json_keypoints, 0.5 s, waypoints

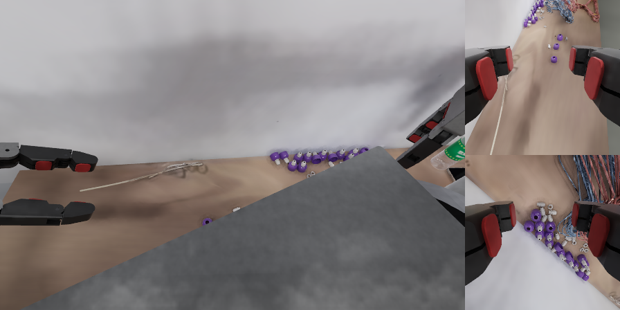R 259 -732 167, 4 5 -100, -42 91 3, 106. L 471 189 309, -13 -78 -61, -98 19 -4, 106. Base. Head -25 55. Camera 126 -28 778, 50 -22 -84, -42 -91 -1
{"right": {"points": [253.8, -738.4, 286.5, 284.8, -789.4, 164.8, 232.3, -675.0, 168.6]}, "left": {"points": [486.9, 282.2, 382.3, 409.6, 200.8, 306.4, 533.1, 176.5, 311.2]}, "base": [0.0, 0.0, 0.000], "head": [-0.436, 0.960]}

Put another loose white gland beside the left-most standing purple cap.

{"right": {"points": [269.1, -758.1, 204.5, 295.6, -812.8, 83.4, 246.2, -697.2, 85.7]}, "left": {"points": [486.9, 282.1, 382.3, 409.9, 200.6, 306.3, 533.0, 176.4, 311.3]}, "head": [-0.434, 0.957]}
